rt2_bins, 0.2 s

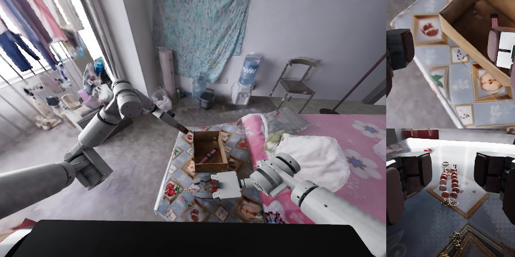R 371 -7 37, 1 96 -29, 100 -1 0, 61. L 659 92 316, 43 -36 -83, -69 -72 -4, 102. Base. Camera 60 1 894, 71 1 -70, 1 -100 0

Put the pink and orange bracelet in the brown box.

0 128 128 126 128 128 128 101 128 128 128 128 128 128 2 128 128 128
